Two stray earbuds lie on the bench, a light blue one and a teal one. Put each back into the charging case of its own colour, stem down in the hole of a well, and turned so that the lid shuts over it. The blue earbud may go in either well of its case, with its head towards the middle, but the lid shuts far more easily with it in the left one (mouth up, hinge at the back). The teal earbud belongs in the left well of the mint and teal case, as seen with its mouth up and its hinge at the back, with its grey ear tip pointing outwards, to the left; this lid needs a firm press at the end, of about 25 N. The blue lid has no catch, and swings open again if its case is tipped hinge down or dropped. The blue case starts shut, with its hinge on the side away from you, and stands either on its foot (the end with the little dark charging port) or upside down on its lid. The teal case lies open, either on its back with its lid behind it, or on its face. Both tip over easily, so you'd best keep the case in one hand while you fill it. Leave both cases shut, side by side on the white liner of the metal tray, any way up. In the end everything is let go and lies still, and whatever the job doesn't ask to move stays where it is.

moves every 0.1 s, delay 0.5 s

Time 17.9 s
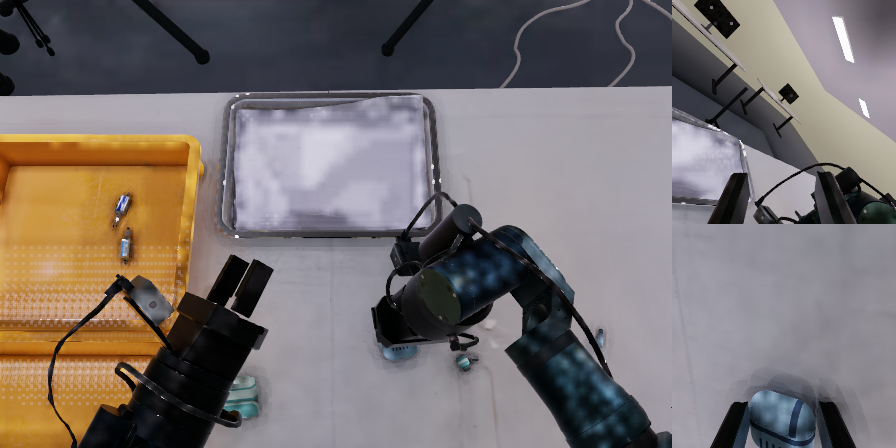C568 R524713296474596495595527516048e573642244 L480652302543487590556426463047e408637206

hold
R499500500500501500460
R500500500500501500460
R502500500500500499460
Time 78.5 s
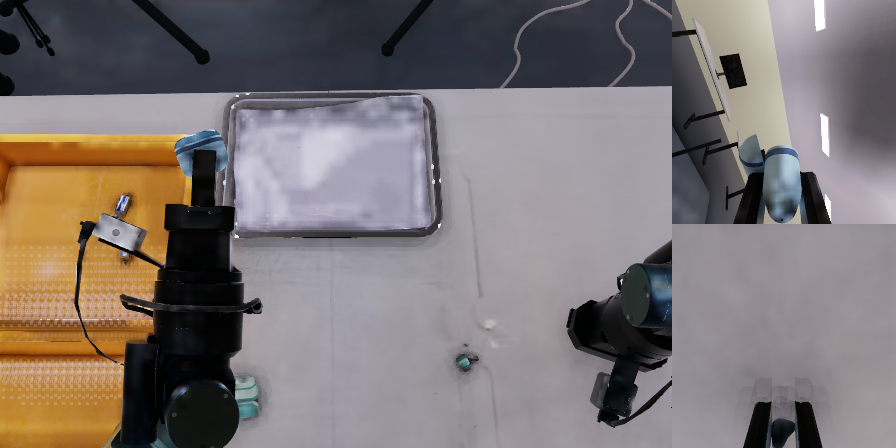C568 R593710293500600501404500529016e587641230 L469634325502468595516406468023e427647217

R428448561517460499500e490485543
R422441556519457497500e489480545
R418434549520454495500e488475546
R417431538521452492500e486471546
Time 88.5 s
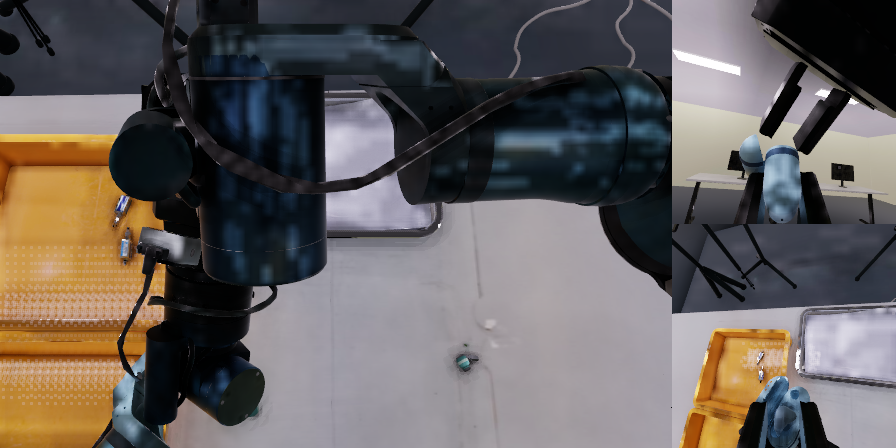C568 R475613324470576558595527513022e558575287 L475622322512436576596487474023e431648223

R504497503500499506500 L497500500504496514490
R504497503500499507500 L496500500504496515490
R505497504500499507500 L496500500504495515490
R505498503499499506500 L497499500504495514490
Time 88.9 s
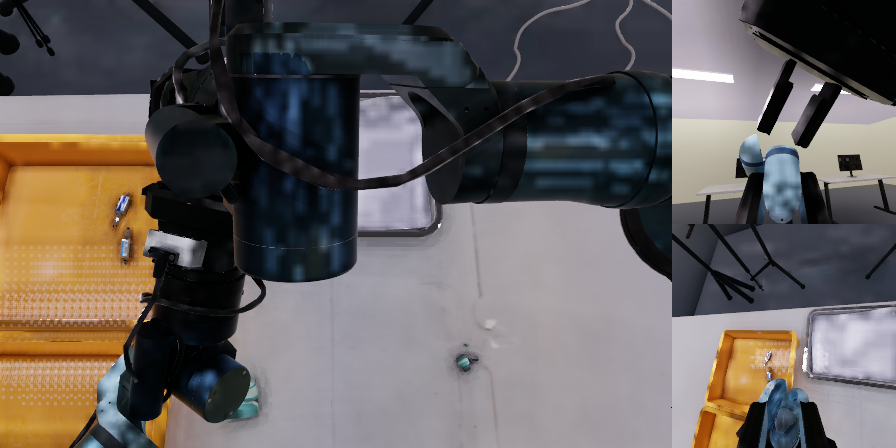C568 R475612324462573557592537514022e563577287 L475622322522435573597511480023e426646225

R505498503500499505500 L497499500504496512490
R503498502500499504500 L497499500502497508490
R503498503500499504500 L497499500502497510490
R503498502500499506500 L498499499504496513490
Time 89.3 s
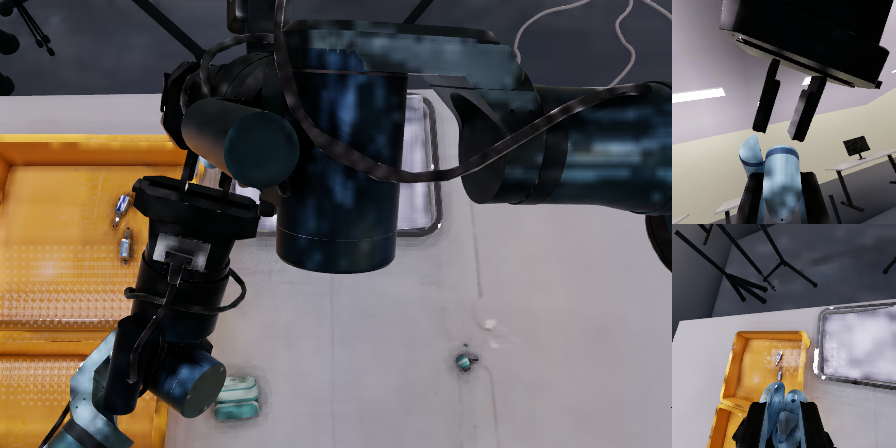C568 R476612325455570555588545515022e568579286 L474622322531437571594531487023e423645225

R504500502500498506500 L497499499505496514490
R504500502500498506500 L497499499504496514490
R505499502499498506500 L497498500504495515490
R505499502499498506500 L497498499504495515490
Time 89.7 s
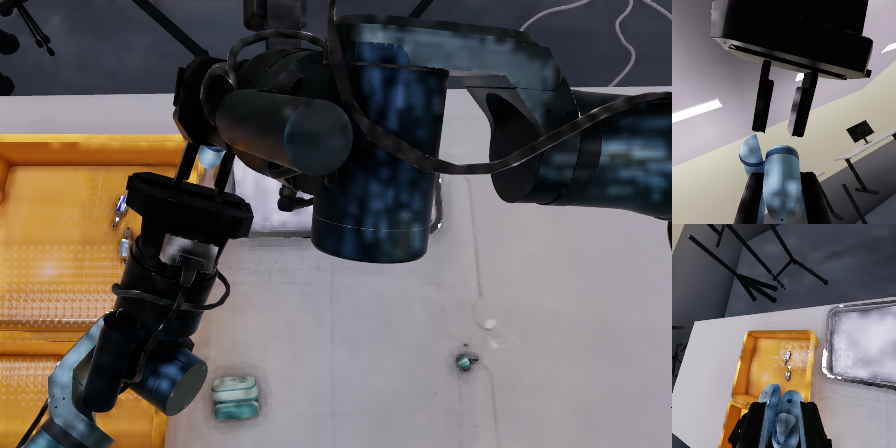C568 R477611325448567553584552517022e573582285 L474622322538440570587548494023e418643224

R504499503500498506500 L497498499504496514490e496499491
R504499502500498506500 L497498499504496514490e499500490
R505499502500498506500 L497497499504495513490
R505499502500498505500 L498497499504496513490
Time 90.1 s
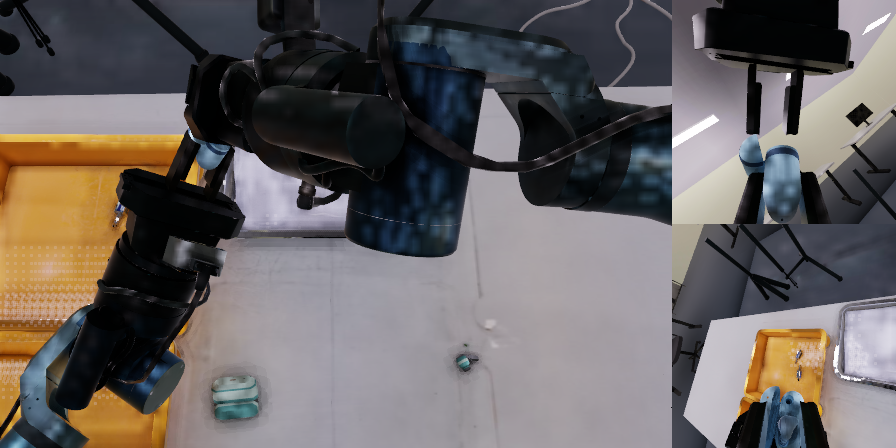C568 R478612325440562550578560520022e578585284 L473622322546446570575567502023e415642222

R504500501500499503500 L498498499503498508490
R502499501 L499498499502499503490e502502496
R501499502 Le505503496
R501498502
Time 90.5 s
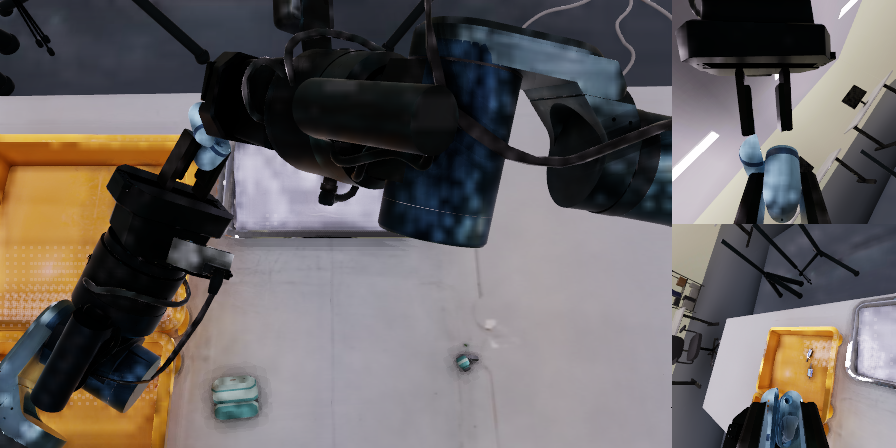C568 R478611325433557547572566522022e582587282 L473621322552452571561579509023e413641220

R502498502
R501499502
hold
hold
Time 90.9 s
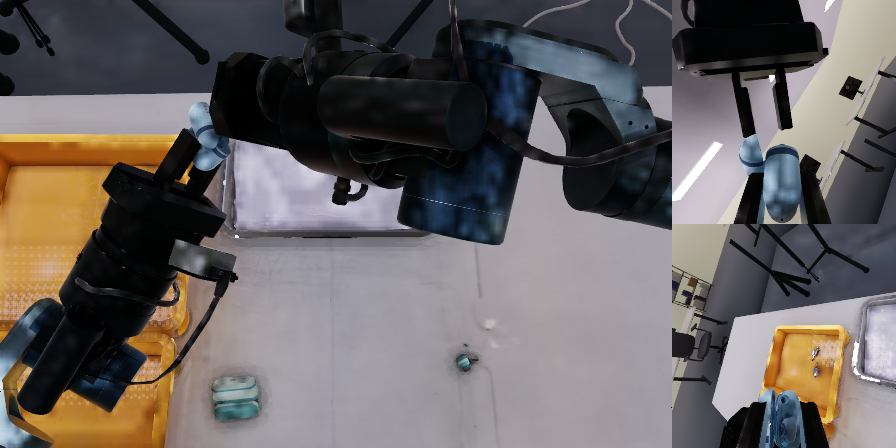C568 R479612325431556546570568522022e584589281 L472621322554454570554583512023e412640219

hold
hold
R496500499500498496521
R492501498500496492521
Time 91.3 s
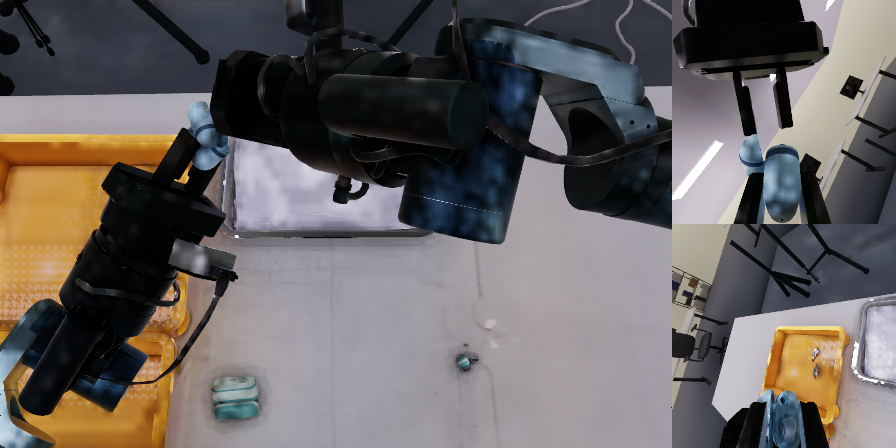C568 R479611326431555546570568522022e584588281 L472621321554454571554583512023e412641219

R489501496500495490512
R489501497499495490500
R490504496499496493500
R492508496499497494500
R494511496499498494500
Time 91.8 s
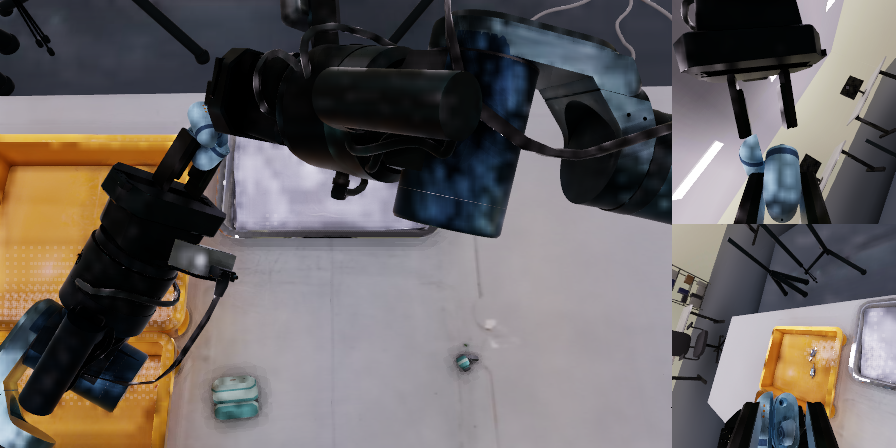C568 R478611326433559545573564525042e581587282 L472621321554454570554583512023e412641219

R496505497
R499506498499499499500
R500508499498499500500
R500507498
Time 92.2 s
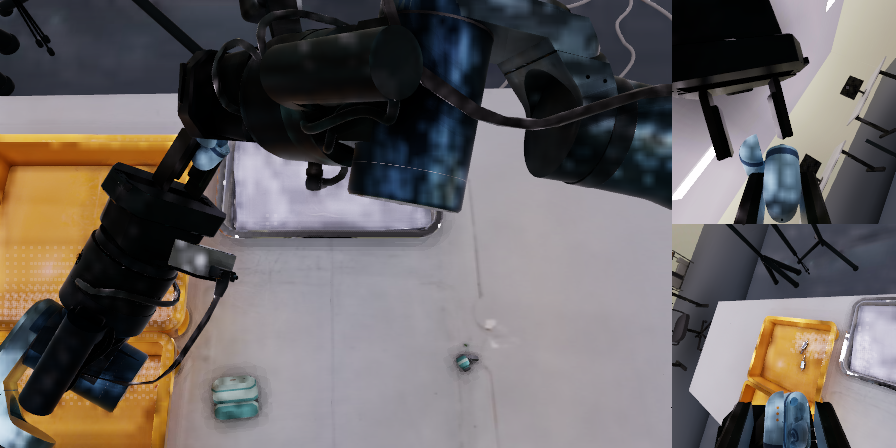C568 R474613324438567541578555529043e576583285 L472621321554454570554583512023e412641219

R501504499498499499500
R502503500498498499500
R504501502497499503500
R505500502496500506500
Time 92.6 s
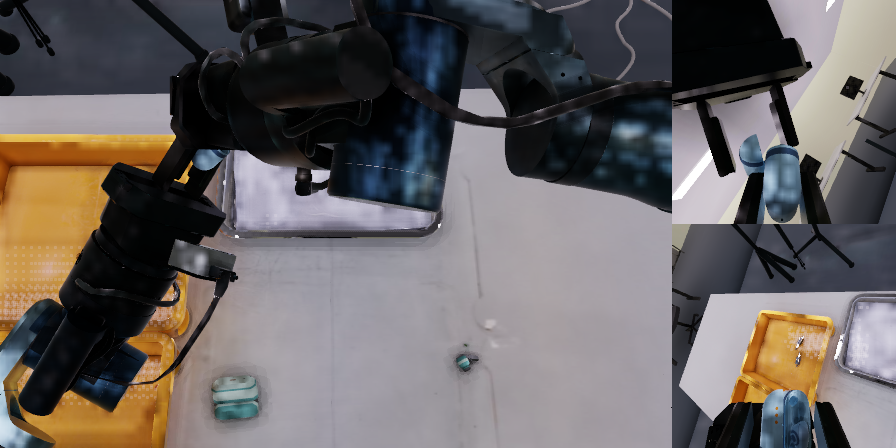C568 R473615324439569539579553530043e573583285 L472621321554454570554583512023e412641219

R506500503495501506500
R504501502497501504500
R504501502497501504500
R504502502496500506500
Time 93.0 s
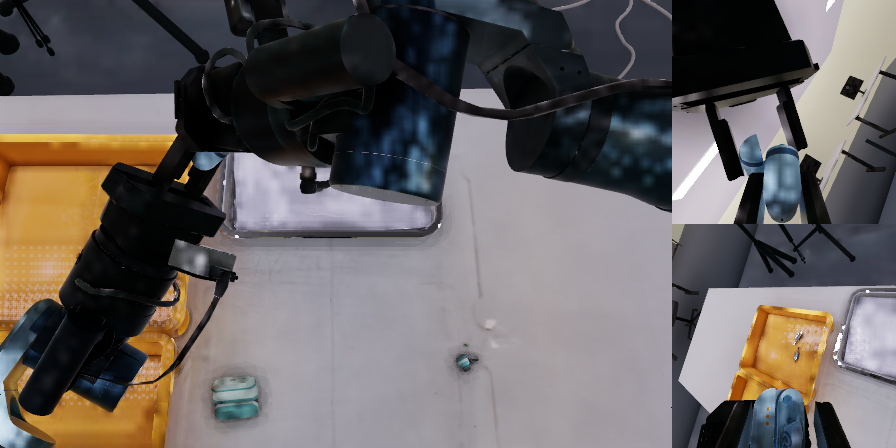C568 R474616324437569535578556529043e575584285 L472621321554454570554583512023e412641219

R504502502496500506500
R504502502497501505500
R503501501497501505500
R503501501498500504500
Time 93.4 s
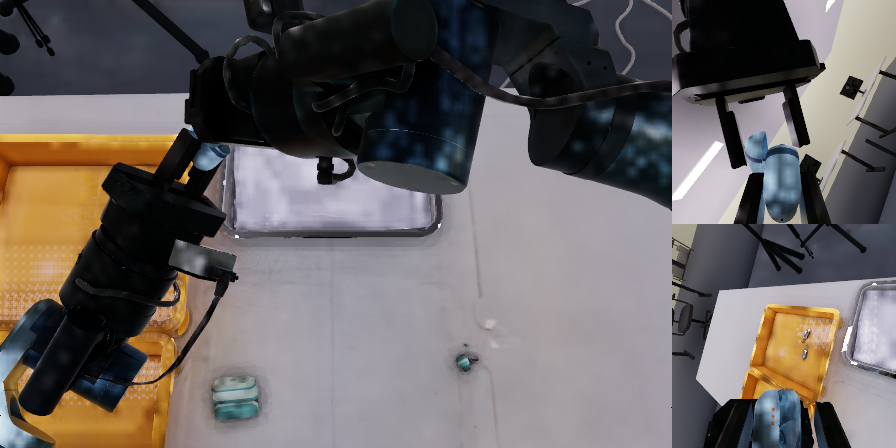C568 R475615324433567533574561526043e578586284 L472621321554454570554583512023e412641219

R502501501498500503500
R502501501498501503500
R502501501498501504500
R503501500498501504500
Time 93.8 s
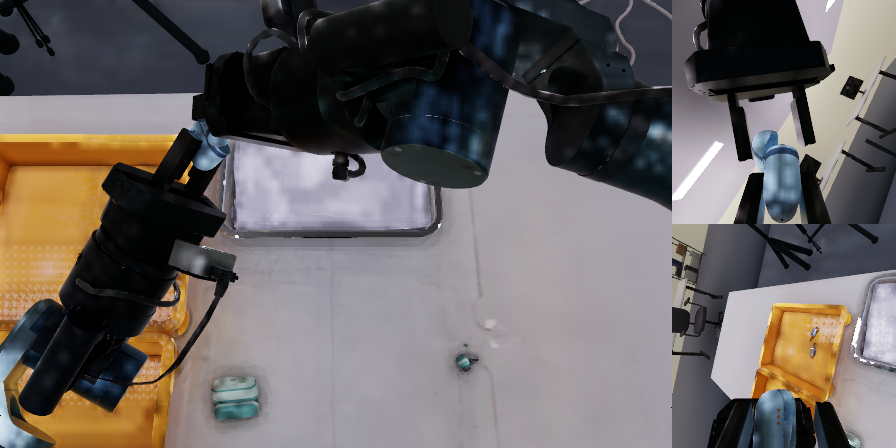C568 R476616325428563530569569523044e581588283 L472621321554454570554583512023e412641219

R502502500499500503500
R502501500499500503500
R502501500498501503500
R502501500498501504500
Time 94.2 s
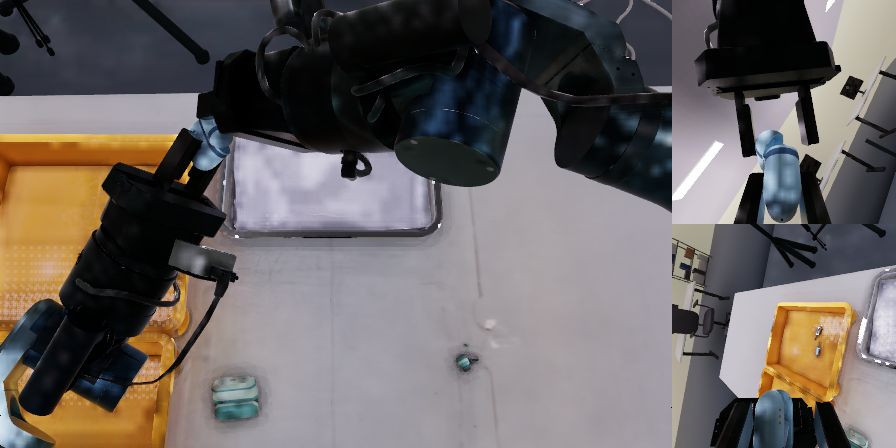C568 R477616325426560529566572521044e582590282 L472621321554454570554583512023e412641219

R501501499498500504500
R502502500499500503500
hold
hold
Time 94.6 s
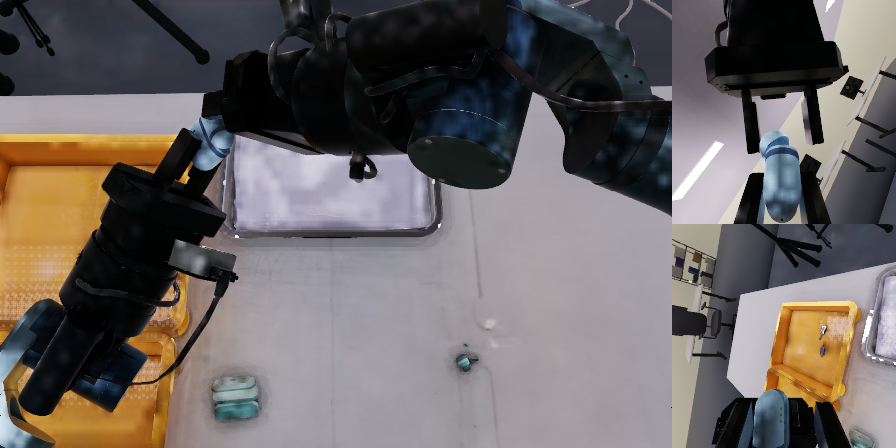C568 R478617326423557528563575519044e584592281 L472621321554454570554583512023e412641219

hold
hold
hold
hold
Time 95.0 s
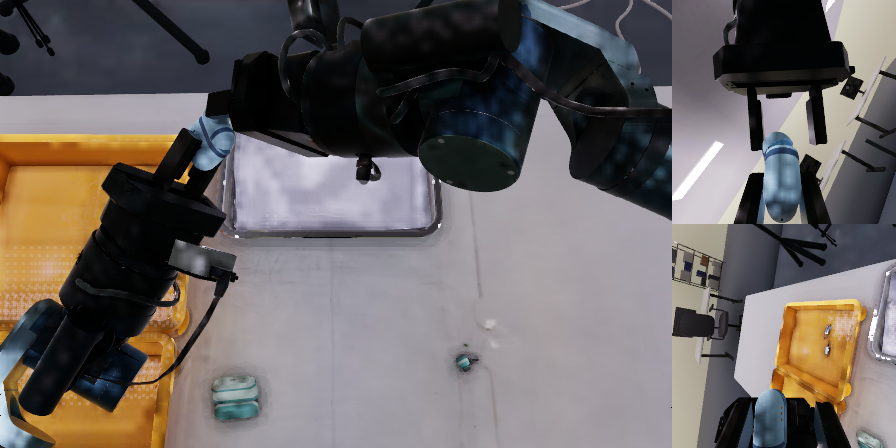C568 R478618326421555528561577518044e585593280 L472621321554454570554583512023e412641219

hold
hold
hold
hold
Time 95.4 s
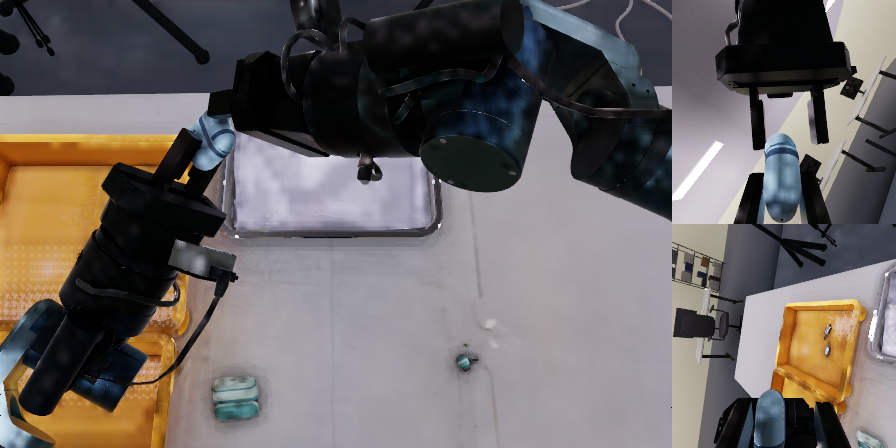C568 R479617326421555528561577518044e585593280 L472621321554454570554583512023e412641219

hold
R502504500497501506500
R504507500495502511500
R506511501496502507500
R504509500
R502507500
R502508500
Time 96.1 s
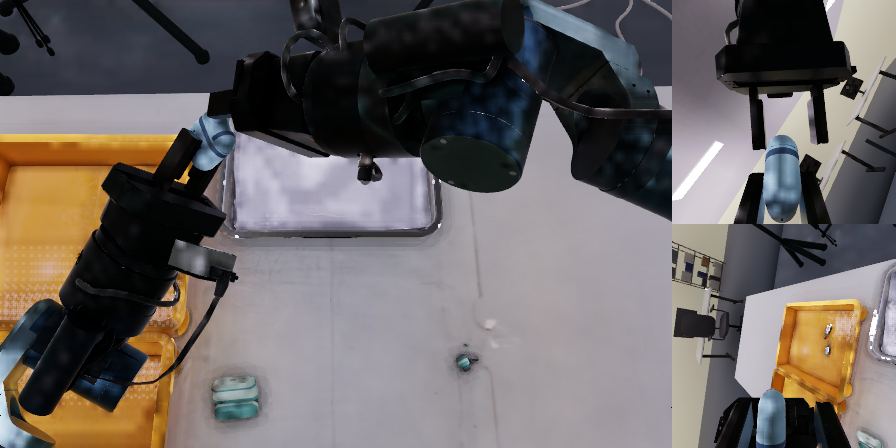C568 R478617326419552527558580517044e586595279 L472621321554454570554583512023e412641219

R502507500
R502506500
R503503501
R505500502
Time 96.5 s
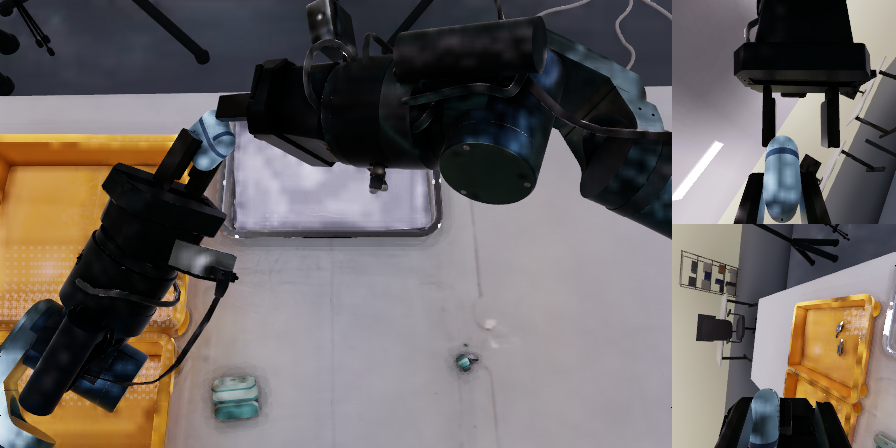C568 R480620326416547527552585513044e588598277 L473621321554454571554583512023e412641219

R501496501
R497493501
R491489498
R492491497
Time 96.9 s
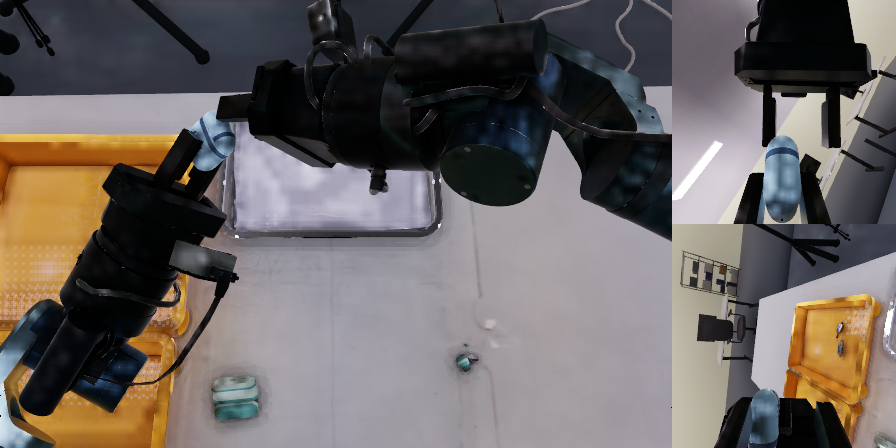C568 R480620326416547527551585514044e588598277 L473621321554454570554583512023e412641219

R494497497
R495502498
R495504497
R495504497
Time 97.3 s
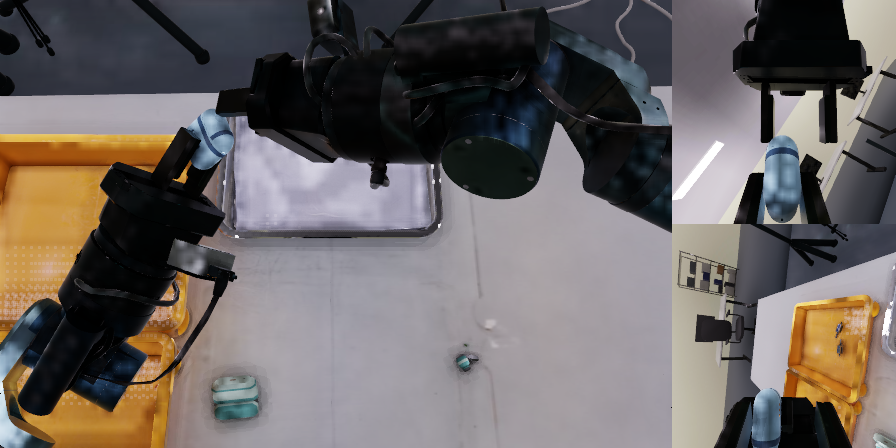C568 R479617326417548527553584512044e588597278 L472621321554454570554583513023e412641219

R496503497
R496503498
R496503498
R497503498
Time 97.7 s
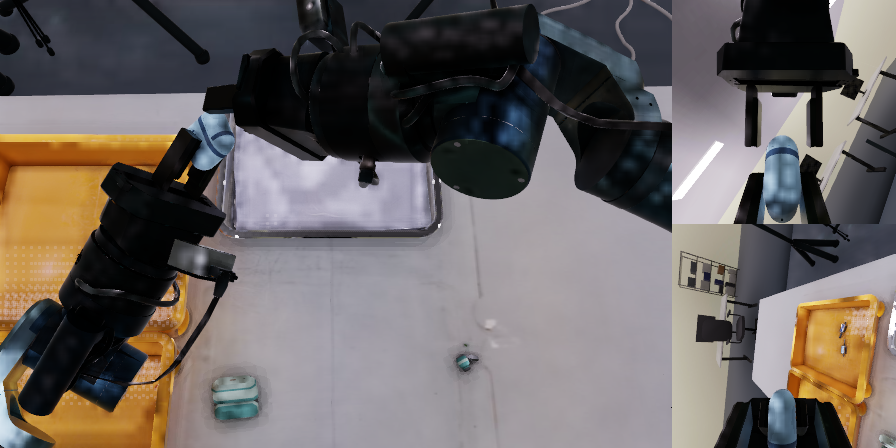C568 R477616325417548527553584513044e586597279 L472621321554454570554583513023e412641219

R497503498
R497503498
R497503498
R497503498
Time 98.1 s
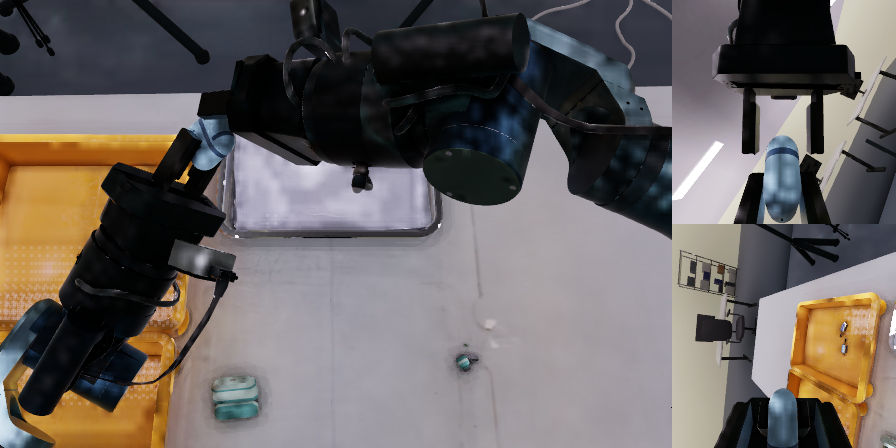C568 R476617325417548527553584513044e585597279 L472621321554454570554583513023e412641219

R497503498
R497503498
R497503498
R497503498
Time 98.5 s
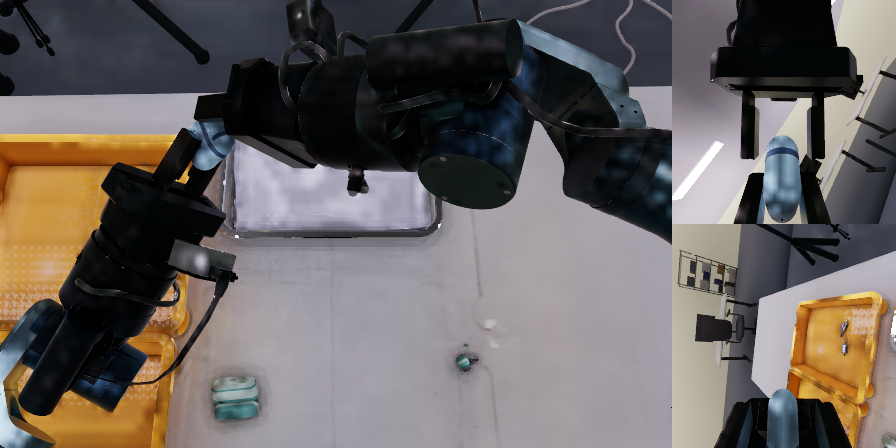C568 R475617324417548527553584513044e585597279 L472621321554454570554583513023e412641219

R497503498
R497503498
R498502498
R499502498
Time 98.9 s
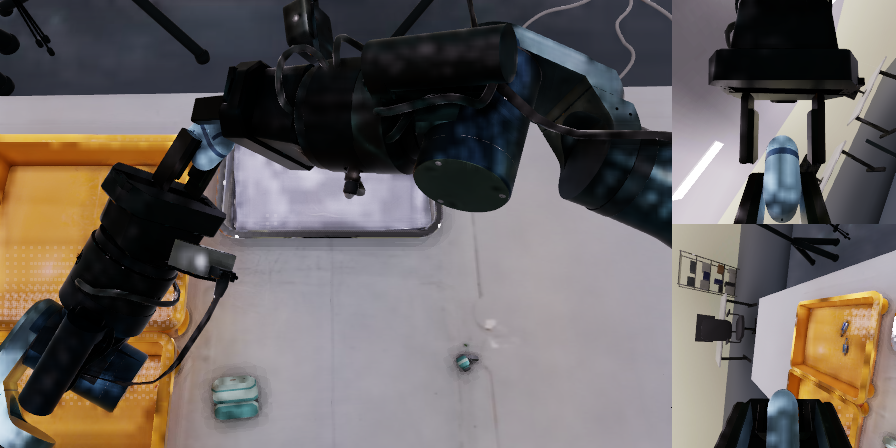C568 R475618324417548527553584513044e585598279 L472621321554454570554583513023e412641219

R499502499
R500502499
R500502499
hold
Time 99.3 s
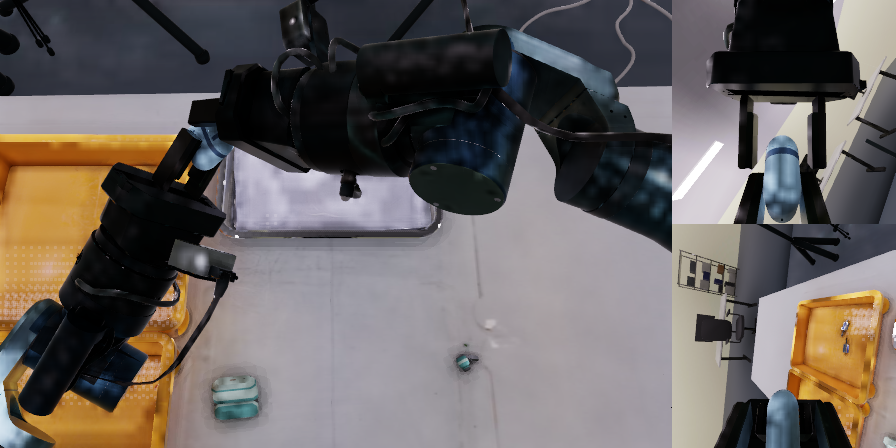C568 R474618323417548527553584513044e584598279 L472621321554454570554583513023e412641219

hold
hold
hold
R500500500500499500460
R500500500500499500460
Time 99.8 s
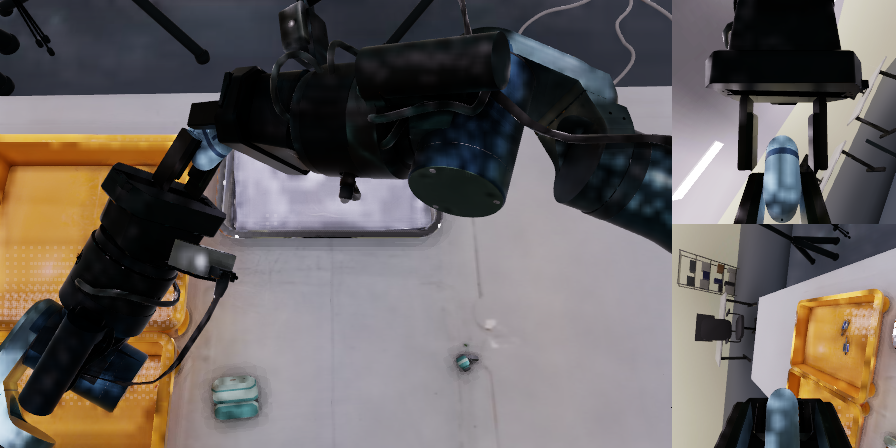C568 R474619323417548527553584513044e584598279 L472621321554454570554583513023e412641219

R500500501500500500470
R500500501500501499478
R500500501500500499478
R500500501500500500478
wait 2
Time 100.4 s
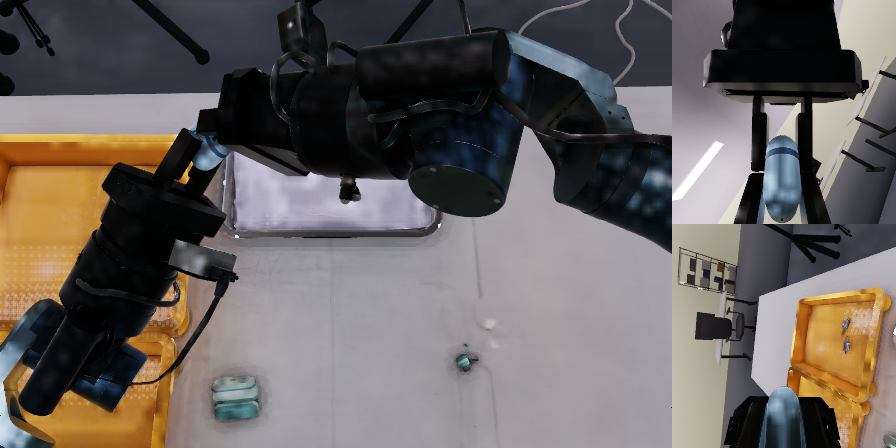C568 R474619323416548526553584513022e584598279 L472621321554454570554583512023e412641219

hold
hold
L500500500500500500526
L500500500500500500526
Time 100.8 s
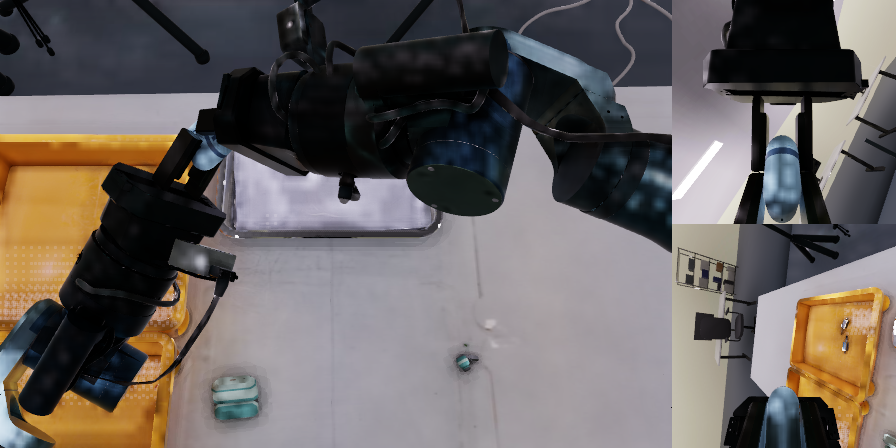C568 R474619323417549526553584513022e584598279 L472621322554454571554583512023e412641219

L500500500500500500520
hold
hold
hold
hold
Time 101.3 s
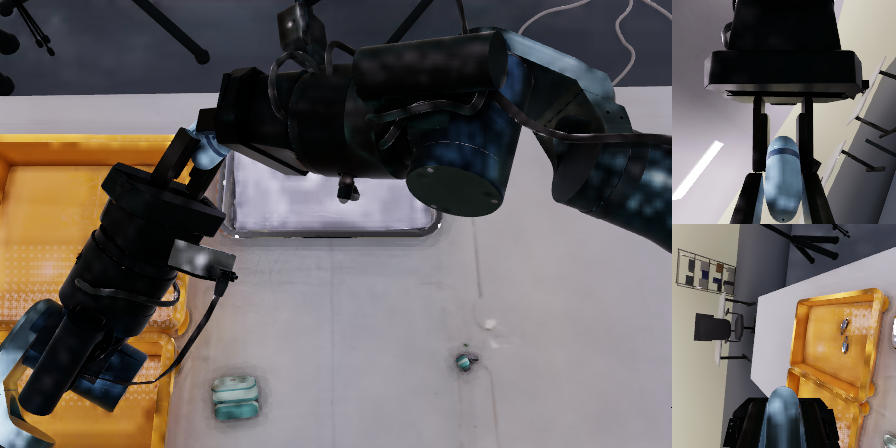C568 R474619323417549527553584513022e584598279 L472621321554454570554583513043e412641219

R501499500 L498502499
R502498501 L497503497
R503497502 L496503496
R503498502 L497503496
R503498502 L497502497e505503493
R503498501 L497502497e505503493
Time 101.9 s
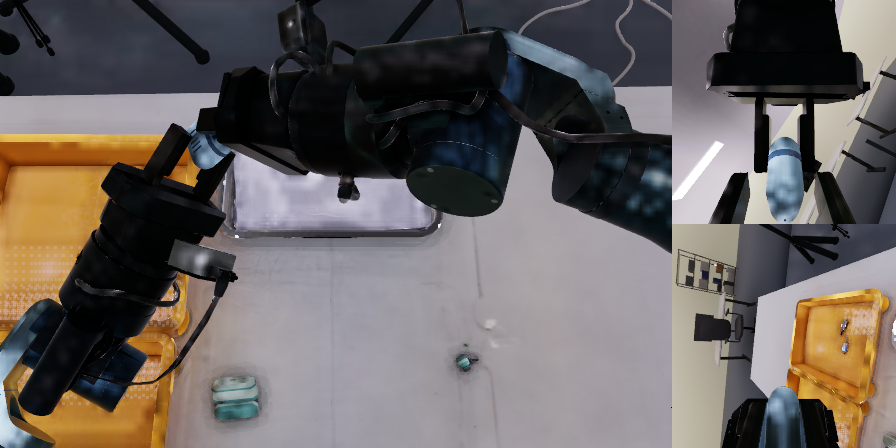C568 R474619323417549526553584512022e584598279 L472621321554454570554583513046e412641218

R503498501 L497501498
R502499501 L498501498
R502499501 L498501498
R502499501 L498501498
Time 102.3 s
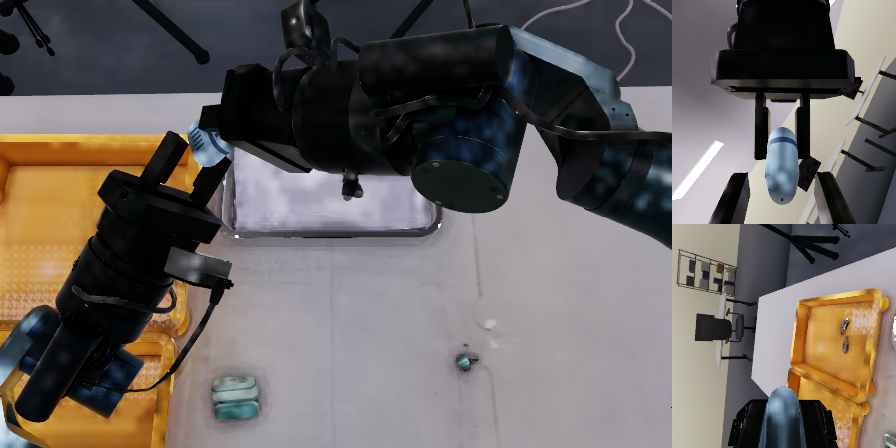C568 R475618324417548526553584512022e585598279 L471622320555454570554583512046e412641217

R502499501 L498501498
R502499501 L498501498
R502499501 L498501498
R502499501 L498501498
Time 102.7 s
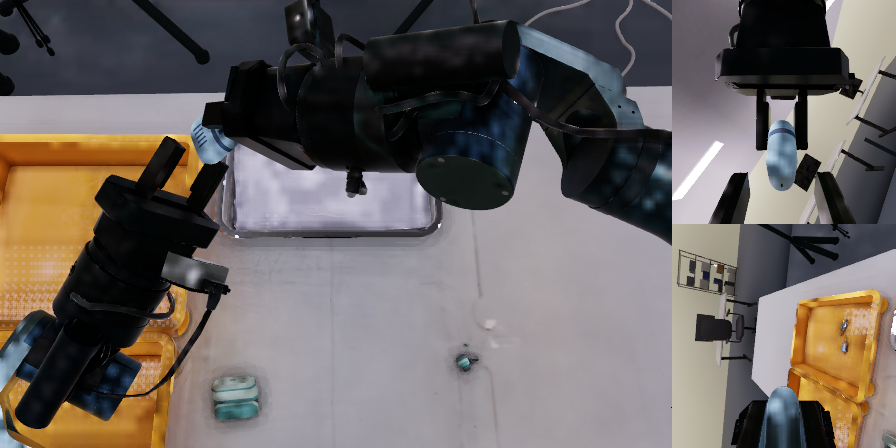C568 R475618324417548526553584513022e585597279 L471623319554454570554583513046e413641215

R502499501 L498501498
R502499502 L498501498
R502499502 L498501498e503502495
R502499501 L498501498e504502495
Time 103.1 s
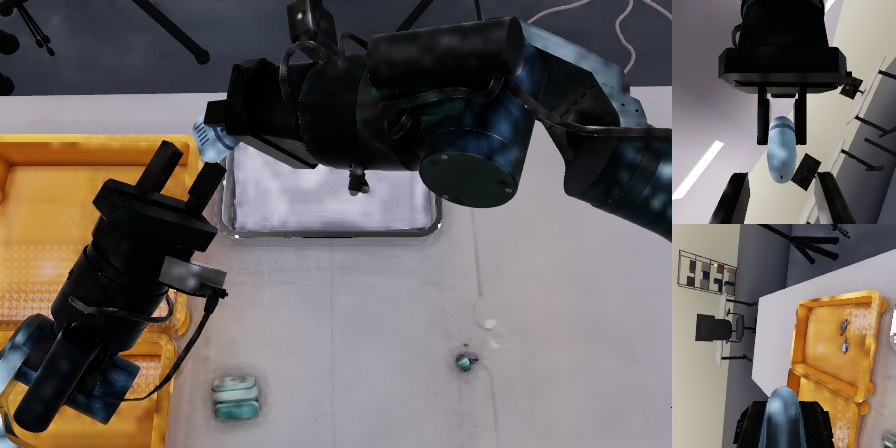C568 R476617324417548526553584512022e585597279 L470623318554454570554583512046e413641215

R502499501 L498501499
L498500499
hold
hold
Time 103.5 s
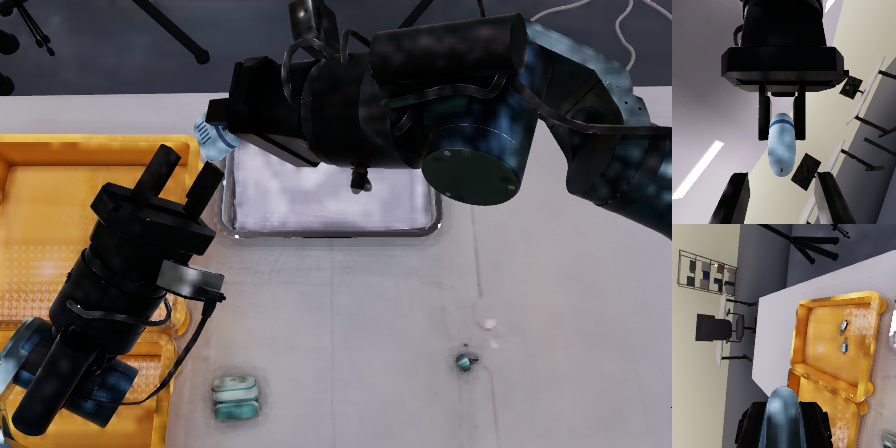C568 R476617325417548526553584512022e586597279 L470624317555454570554583512046e413641214

hold
hold
hold
R500501504501500500490e499501500
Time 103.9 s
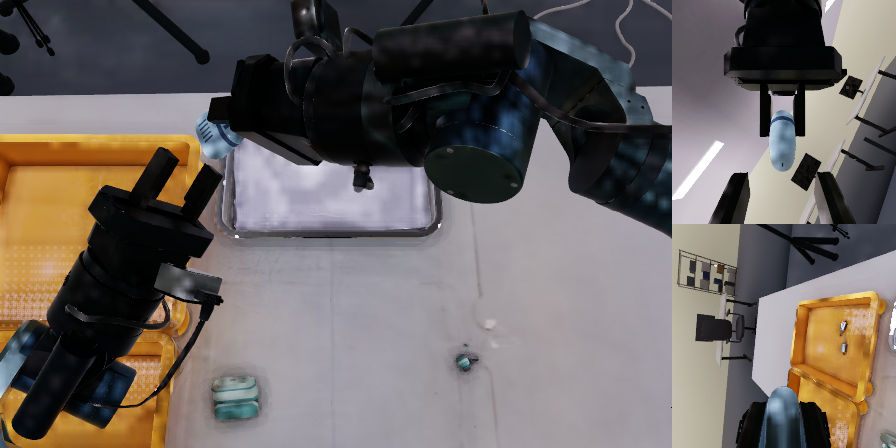C568 R477617325417548526553584513022e586597279 L469624317554454570554583512046e413641213

R502506516504502500490e496507500
R503514530507504500490e491516499
R507526542509506499490e487523498
R513539550509508498490e483529496
R520553551509509495490e481533493
R526567547509510491490e479535490
R531580538507509488490e477535487
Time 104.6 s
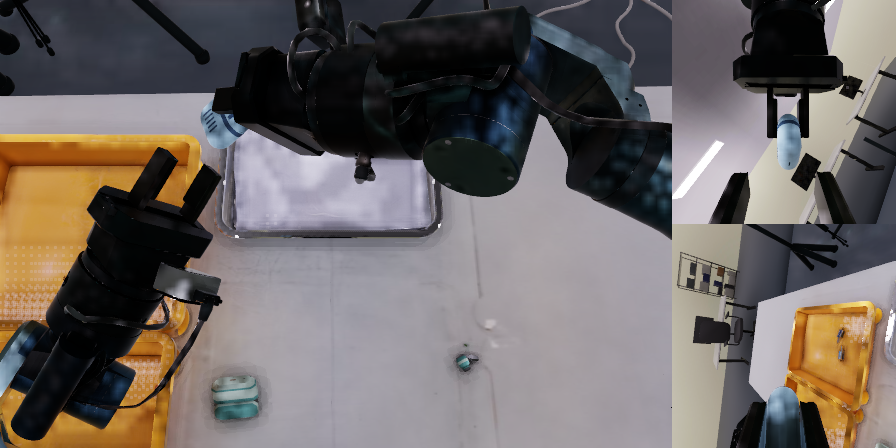C568 R478619332418547532554583517022e584600278 L469624317554454570554583512046e413641213

R534591524505508486490e476535484
R535597509502507484490e477533482
R533597494499504483490e478529482
R529589484498501484490e480524482
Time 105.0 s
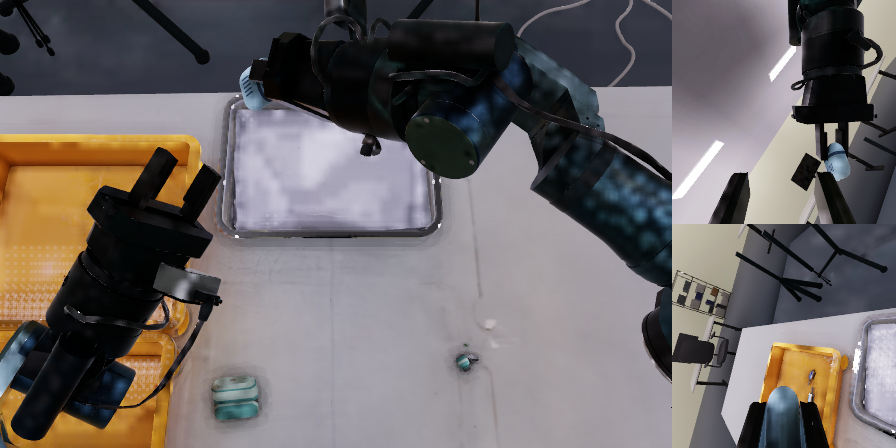C568 R487644355429548551565572523022e575614275 L469624317554454570554583512046e413641213

R523576477497500486490e483520484
R516557477497500490490e487514487
R508533485498499494490e492508492
R502513494e496503497
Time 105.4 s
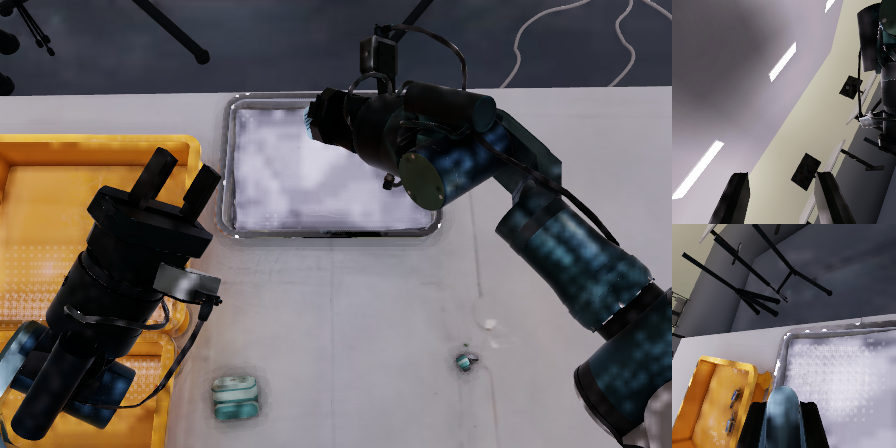C568 R500678360444559558581555521022e568625269 L469624317554454570554583512046e413641213

R499502498
hold
hold
hold
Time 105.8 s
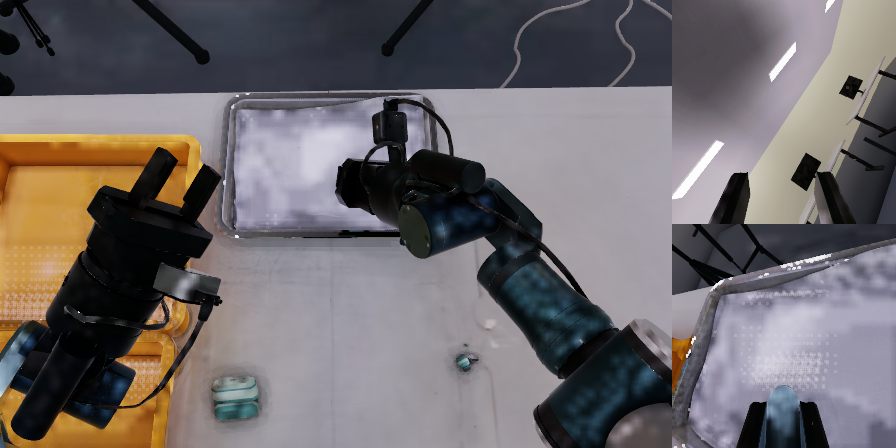C568 R508703352454569555588542520022e563631264 L469624317554454570554583512046e413641213

hold
R499501500
R499503500
R499503500
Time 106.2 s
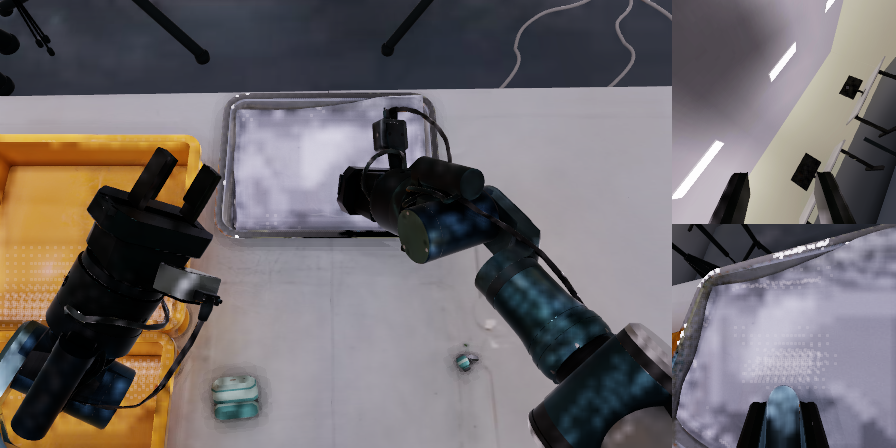C568 R508703352454570555588542520022e562631264 L469624317554454570554583512046e413641213

R498502499
R498502499501501501490
R499503499
R499504499
R499503500
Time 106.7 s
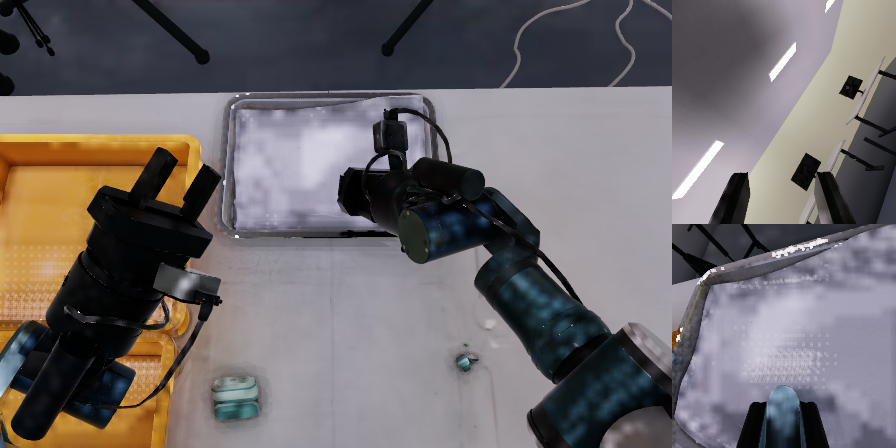C568 R508704352454570555588542520022e561632263 L469624317554454570554583512046e413641213

R499502500
R499502500
R499502500
R498502499
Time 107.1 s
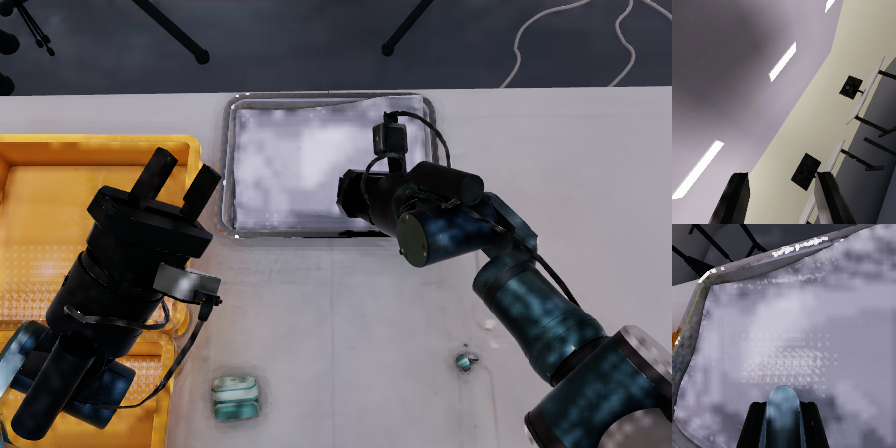C568 R508705351454569556588543519022e561632263 L469624317554454570554583512046e413641213

R498503499
R499502499e501497504
R499501500e502497504
hold
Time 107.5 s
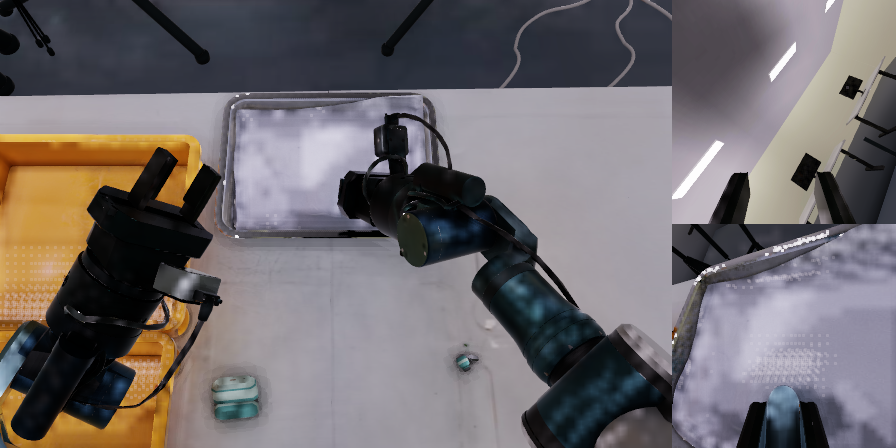C568 R508706351454569556588543519022e560632264 L469624317554454570554583512046e413641213

hold
R500501499500500500518
R500501500500500500518
R500501500500500500514
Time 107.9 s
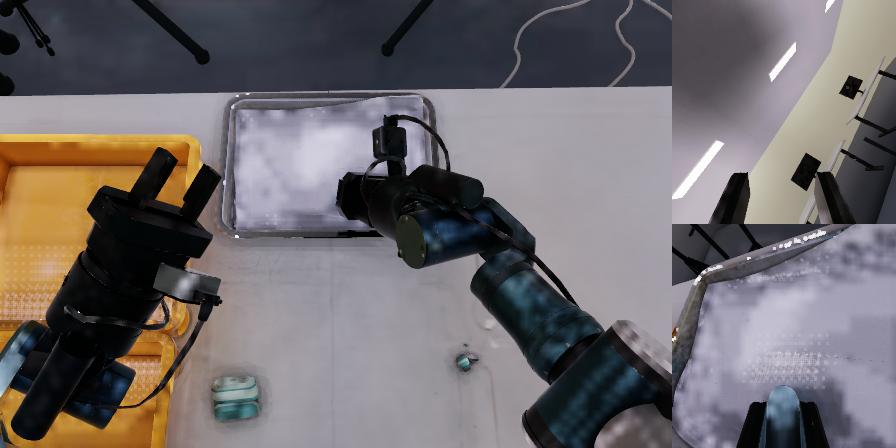C568 R508706351454569556588543519022e560631264 L469624317554454570554583512046e413641213

hold
hold
hold
hold
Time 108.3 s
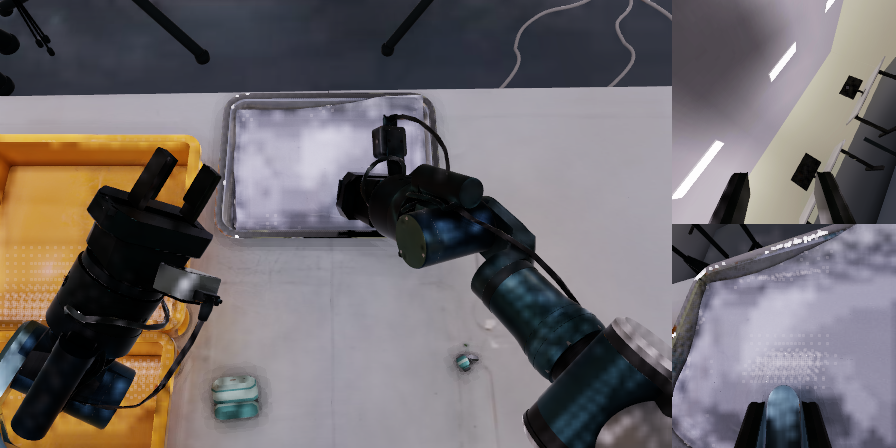C568 R508706351454569556588543519038e560631264 L469624317554454570554583512046e413641213

R504496497
R508493495
R513493494
R513492495
R513491495
